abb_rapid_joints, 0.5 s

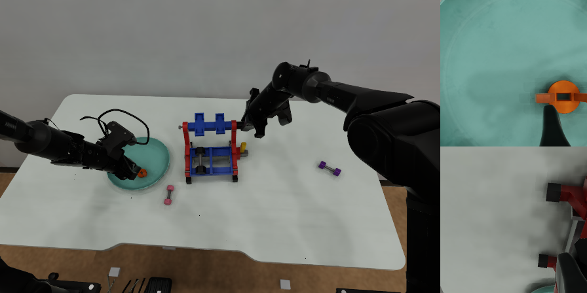R joints 19 131 -102 25 48 89, 464 -58 139, 16 39 -91, -97 -10 -22, 20. L joints 4 111 -41 91 -14 -57, 342 268 72, 37 -24 -90, -55 -83 0, 37. Camera 10 -9 658, 58 3 -82, 6 -100 0
T_ROB_R: MoveAbsJ [18.7,131.0,-102.0,24.5,48.0,88.6], vmax, fine, tool0;
T_ROB_R: g_MoveTo 19.9;
T_ROB_L: MoveAbsJ [4.2,110.5,-40.8,91.1,-14.3,-56.5], vmax, fine, tool0;
T_ROB_L: g_MoveTo 37.3;

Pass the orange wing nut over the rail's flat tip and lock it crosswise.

T_ROB_R: MoveAbsJ [18.9,131.0,-101.9,24.6,48.2,88.8], vmax, fine, tool0;
T_ROB_R: g_MoveTo 0.0;
T_ROB_L: MoveAbsJ [4.3,110.7,-41.0,93.3,-14.5,-58.6], vmax, fine, tool0;
T_ROB_L: g_MoveTo 73.9;
